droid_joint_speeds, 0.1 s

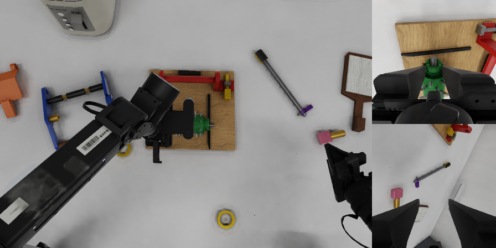R joints -8 39 41 -41 -18 60, 245 -284 168, 76 21 -61, 50 41 76, 45. L joints -36 105 82 -48 3 55, 330 52 70, 22 -22 -95, 97 1 22, 27. Camera 160 5 759, 24 0 -97, 2 -100 0

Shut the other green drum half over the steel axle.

[0.00, 0.00, 0.00, 0.00, 0.00, 0.00, 0.48, -0.01, -0.01, -0.03, 0.03, -0.01, -0.02, 1.00]
